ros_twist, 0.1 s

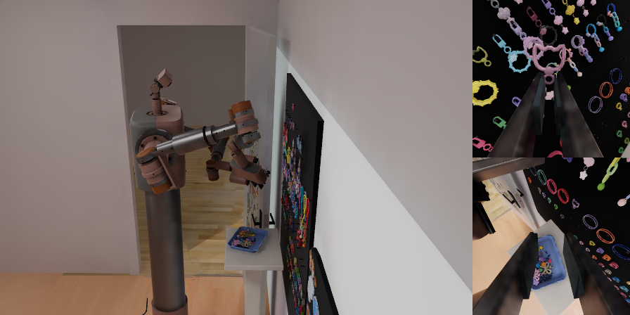R 418 -93 1447, 44 47 -77, 68 -73 -5, 24. L 469 -18 1467, 81 -58 1, -43 -62 -65, 8. Camera 102 -1767 2194, 12 93 -34, 99 -13 0

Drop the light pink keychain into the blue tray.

right_twist: {linear: {x: 0.031, y: 0.060, z: 0.115}, angular: {x: 0.04, y: -0.33, z: 0.65}}
right_gripper: {position: 0.024}
left_twist: {linear: {x: -0.016, y: -0.026, z: -0.048}, angular: {x: 0.13, y: -0.04, z: -0.11}}
left_gripper: {position: 0.000}
